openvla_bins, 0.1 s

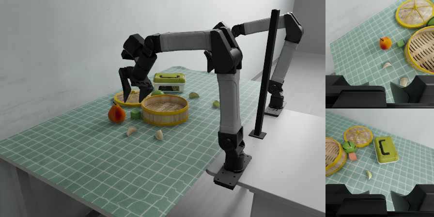R 252 -213 1561, -62 58 53, 24 -50 83, 62. L -113 -33 1116, -43 63 65, 83 0 55, 61. Camera 594, 0 -91 -41

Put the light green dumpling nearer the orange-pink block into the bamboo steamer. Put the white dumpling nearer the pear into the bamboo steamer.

125 134 129 129 121 123 215 125 133 133 123 141 132 212
